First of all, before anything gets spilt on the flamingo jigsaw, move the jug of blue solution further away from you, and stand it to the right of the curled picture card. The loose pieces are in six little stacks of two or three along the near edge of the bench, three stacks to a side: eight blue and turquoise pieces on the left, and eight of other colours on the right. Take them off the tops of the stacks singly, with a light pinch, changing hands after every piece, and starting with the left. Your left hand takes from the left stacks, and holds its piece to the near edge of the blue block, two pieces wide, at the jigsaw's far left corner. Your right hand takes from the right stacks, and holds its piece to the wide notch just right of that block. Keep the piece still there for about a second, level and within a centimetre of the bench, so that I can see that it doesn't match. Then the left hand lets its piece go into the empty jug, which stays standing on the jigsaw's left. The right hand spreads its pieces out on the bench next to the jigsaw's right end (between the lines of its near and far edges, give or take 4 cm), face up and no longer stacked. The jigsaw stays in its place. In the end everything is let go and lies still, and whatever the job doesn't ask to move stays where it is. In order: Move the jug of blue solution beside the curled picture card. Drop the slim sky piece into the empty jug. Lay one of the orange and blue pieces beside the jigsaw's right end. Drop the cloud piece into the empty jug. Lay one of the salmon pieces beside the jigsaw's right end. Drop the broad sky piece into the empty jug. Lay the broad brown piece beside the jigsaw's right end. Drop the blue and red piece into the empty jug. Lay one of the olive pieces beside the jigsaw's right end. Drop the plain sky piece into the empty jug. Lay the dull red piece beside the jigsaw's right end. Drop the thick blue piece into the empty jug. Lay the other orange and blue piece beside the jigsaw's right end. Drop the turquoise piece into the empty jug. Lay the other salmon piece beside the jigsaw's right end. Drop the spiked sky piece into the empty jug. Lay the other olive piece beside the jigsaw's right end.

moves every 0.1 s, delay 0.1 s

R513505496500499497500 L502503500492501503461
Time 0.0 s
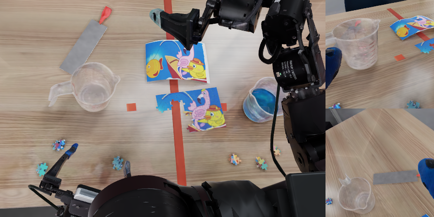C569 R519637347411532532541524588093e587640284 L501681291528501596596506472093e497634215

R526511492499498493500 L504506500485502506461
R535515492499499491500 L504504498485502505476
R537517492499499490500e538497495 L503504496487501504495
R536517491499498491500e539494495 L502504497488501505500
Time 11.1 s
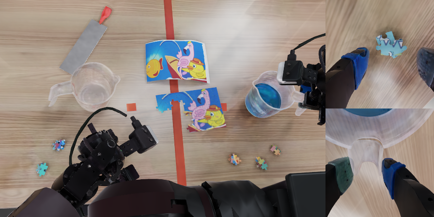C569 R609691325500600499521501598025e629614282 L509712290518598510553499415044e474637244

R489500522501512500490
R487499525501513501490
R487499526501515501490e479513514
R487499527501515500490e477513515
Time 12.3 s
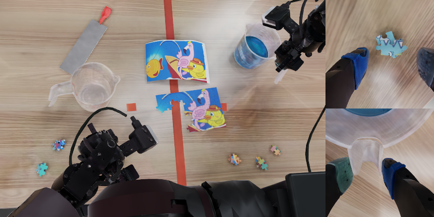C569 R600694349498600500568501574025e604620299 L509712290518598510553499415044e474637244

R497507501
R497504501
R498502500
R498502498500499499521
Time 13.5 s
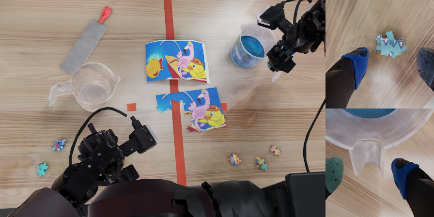C569 R599696350500600500567500574044e601620301 L509712290518598510553499415044e474637244

R507473496
R512469494
R509480497
R506492500
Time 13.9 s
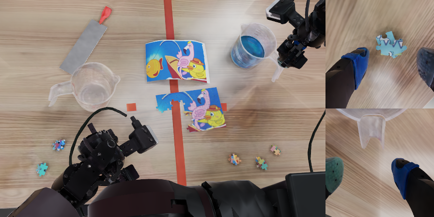C569 R601686348500600500567500574044e610618297 L509712290518598510553499415044e474637244

R502498500
hold
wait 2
R493500487502501502510 L500500500500500500495
R487500473503502503510 L500500500500500500495
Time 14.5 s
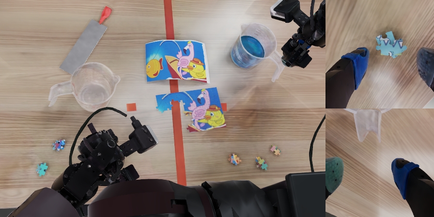C569 R601685348500600502568499573046e613618296 L509712290518598510553499415043e474637244

R488503462501502502505 L500500500500500500495
R491505460501503501500 L500500500500500500495
R489504462501502502500 L500500500500500500495
R488506462501502503500 L500500500500500500495
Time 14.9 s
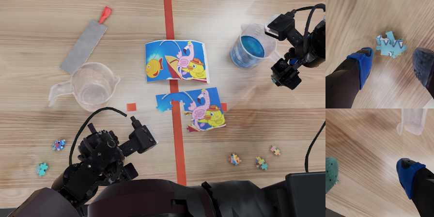C569 R594685336496600506571498570053e622619287 L509712290518598510553499415035e474637244

R488508463502503502500 L500500500500500500495
R488510461501502502500 L500500500500500500495
R492508472 L499500500500500500495
R494510473500501501500 L500500500500500500495
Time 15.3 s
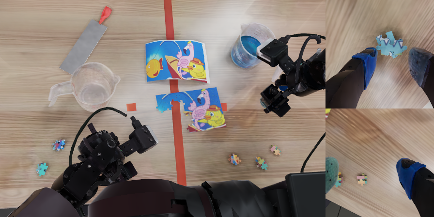C569 R588686323492599509574500568053e627620280 L509712290518598510553499415028e474637244

R490513471503503501500
R487517462501502502500
R491513471 Le496497503
R492513472500501501500 Le496497503
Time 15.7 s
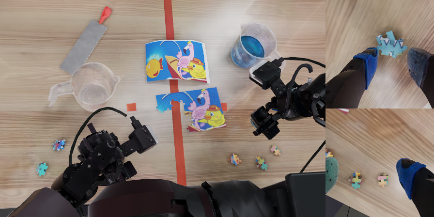C569 R583691313490599513576500565053e629621275 L509712290518598510553499415027e474636244

R489514471502503502500
R488515466500501502500
R490514468500501502500
R489512473
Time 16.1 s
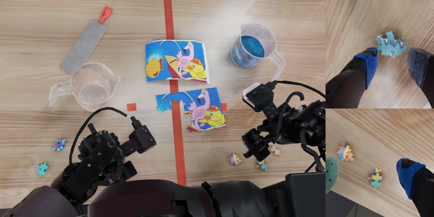C569 R580695304488598517579499561053e629622271 L509712290518598510553499415027e473636245

R492509479499500501500
R495505489e498506491
R498502496e499504493
R498501497
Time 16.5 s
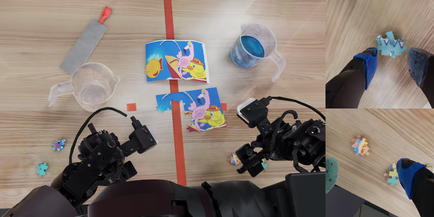C569 R578698298488598517579499561053e629624268 L509712290518598510553499415027e473636245

R499501497
L499493499
L498488499
L498490498
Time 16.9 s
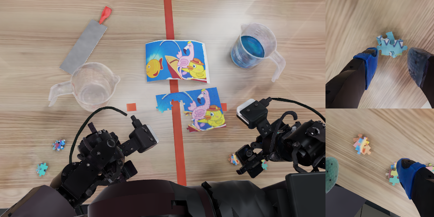C569 R577698298487598517579500561053e629625268 L509710291519598511553499415027e472635245

L497493497500500501495
L498493496499500501508
L498492496
L498493497
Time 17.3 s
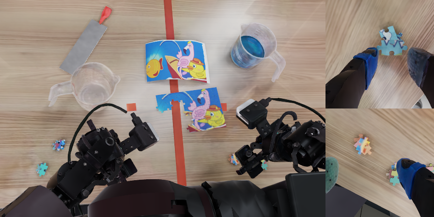C569 R577698298487598517579500561053e629625268 L508706291518598511553500415027e471634245

L498493496
L498493496
L498495497
L498498497
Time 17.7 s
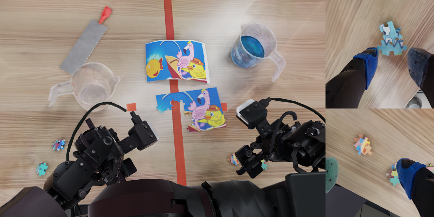C569 R577698298487598517579500561053e629625268 L508704291518598511553500415027e469632244

Re500502495 L499500497
Re500502495 L500500497
L500500498
L500501498
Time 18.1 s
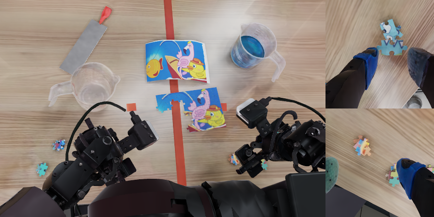C569 R577698298487598517579500561053e629625267 L508703290518598511553500415027e469632244

L500501498
hold
hold
hold
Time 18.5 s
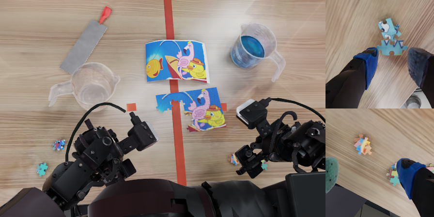C569 R577698298487598517579500561053e629625267 L508703290518598511553499415027e469632244

hold
hold
R500502500500492500500 L506501507
R499505499500484500500 L513501513
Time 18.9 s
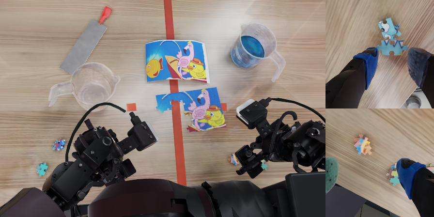C569 R577698297486598516578500563053e628625267 L507703290517598510553499415027e470632244

R501507499500481500500 L522501524
R502507501501481499500 L526501528
R504506502501483499500 L529501532
R503505502501485499500 L529501533
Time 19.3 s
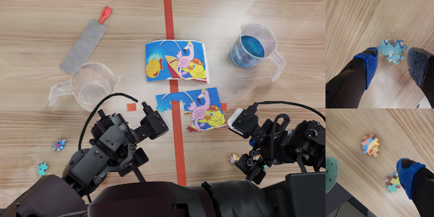C569 R575700296481598511558502581053e628625268 L514705296517598509554499416027e476638249

R503504503501489499500 L525500528
R502504502501488500500 L525499527
R502505502501486500500 L526501529
R502505501500488499500e498504498 L525500528
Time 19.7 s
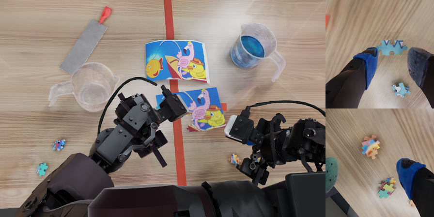C569 R575702295479597508541501591053e628625269 L524706306517598509554499416027e484643258

R502505502501487499500e497505498 L525499528
R499506501501484500500 L525500528
R501506497499489500500 L518499520
R501505499499489500500 L513503516
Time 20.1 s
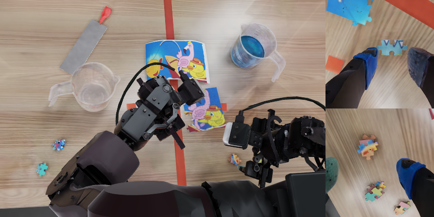C569 R576704295479598504521500598053e628626269 L533707315518598509554499416027e493645266

R500505502501484500500 L512510515
R500504502501489499500 L507507511
R500504501500489500500e497505499 L508504508
R500505500500484500500e496505501 L504506506
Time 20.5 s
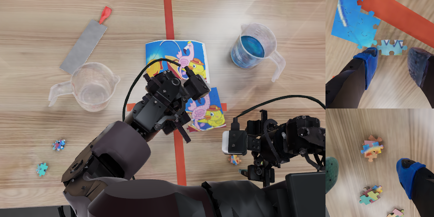C569 R576706295478598500503500600053e627626271 L536710318517598509554499416027e498645270

R500508501500484500500 L503504504
R499510498500484500500 L502500504
R500509502501492500500 L502498504
R500508502 L501498503e495497505
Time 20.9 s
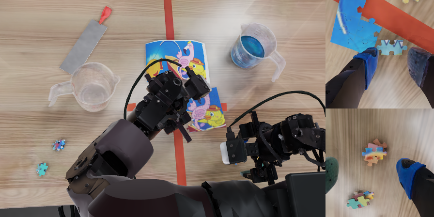C569 R576708294479598496482500598053e625627271 L536712319517598509554499416027e499645271

R500508502 L501499503e495497505
R500508501 L500498505
R500508501 L498499503
R501508501
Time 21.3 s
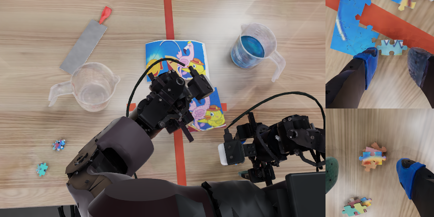C569 R576712294479598496481500598053e624629272 L538712319518598510552499415027e498644272

R500506500
R500503500
R500502501
R500502501
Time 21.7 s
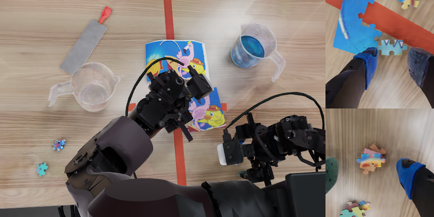C569 R576713294479598496480500598053e623629272 L537712320517598510553500415027e498644273

R500502501
R500502501
R500502501
R501502502
R501502502
R501502502
R501502502
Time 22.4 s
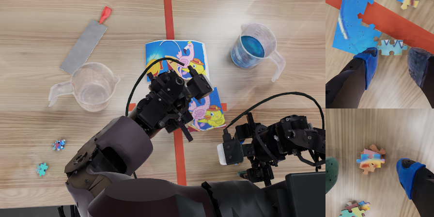C569 R575713294478598495480500598053e623629272 L538712319517598510553499415027e498644273

R501502501
R501502501
R501502502
R501501502
R501502502
R501502502 L496489501500498500500
R501502502 L492478502500497500500
R501502502 L484473504501495499500
R501502501 L477473504501493500500
R500502501 L478480502500494500500
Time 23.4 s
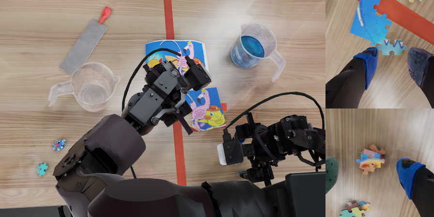C569 R575713294478598495480500598053e623629272 L535704321518598512555500417027e495643272

R500502502 L479480501499495500500
R500501502 L476478501499494500500
R501501502 L473475504500493500500
R501501501 L470478505500492500500
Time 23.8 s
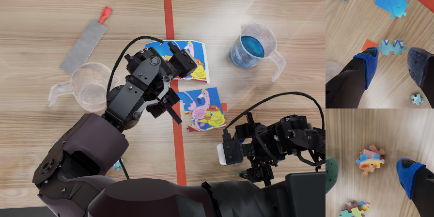C569 R575713295478598496480500598053e623629272 L525694323517598513563499423027e487641270

R501502501 L468480506501492501500
R501502501 L467482507501493501500e476485501
R501502502 L465488507500495500500e475482501
R501502502 L460494509501496502500
